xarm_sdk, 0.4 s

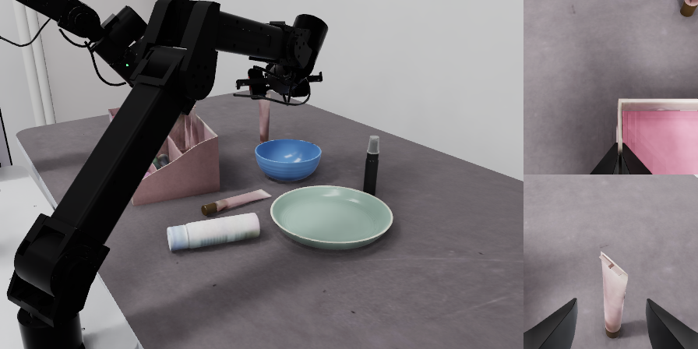R 538 37 155, 29 83 -47, 94 -34 -1, 43. L 383 223 111, 63 -13 -77, -21 -98 0, 2. Camera -55 -793 415, 52 75 -40, 82 -57 0
right.set_servo_cartesian([537.9, 37.1, 155.2, -179.2, -62.1, 69.6])
right.set_gripper_position(393)
left.set_servo_cartesian([383.1, 223.4, 110.6, 180.0, -39.8, -12.0])
left.set_gripper_position(21)

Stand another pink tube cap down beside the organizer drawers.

right.set_servo_cartesian([546.0, 54.1, 145.6, -179.2, -62.2, 70.1])
right.set_gripper_position(394)
left.set_servo_cartesian([383.4, 223.4, 110.7, 180.0, -39.8, -12.1])
left.set_gripper_position(0)
